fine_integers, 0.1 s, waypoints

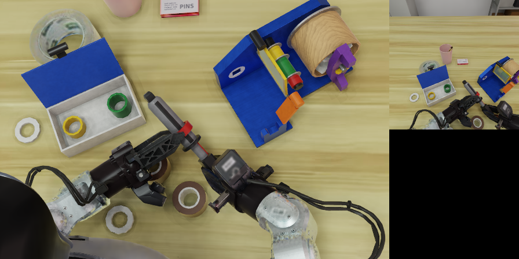R 203 -100 56, 56 67 -49, -75 66 6, 20. L 239 -48 91, 59 -81 -1, -41 -31 86, 35. Camera 1 -204 877, 30 15 -94, 6 -99 -14
20289,-9954,5600,-8399,19578,5751,1983,23891,-4780,9147,16588,745,9016,3472

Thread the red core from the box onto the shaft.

20230,-9861,5629,-8445,19623,5772,0,23464,-4995,8652,16690,664,8863,3148
